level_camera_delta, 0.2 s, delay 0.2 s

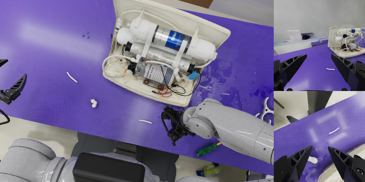R 134 899 33, -30 95 -2, -72 -22 65, 51. L -404 719 195, 57 28 77, 80 3 -60, 90. Camera 945, 0 99 17, 100 0 0

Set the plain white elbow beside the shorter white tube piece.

R574499483484563485501
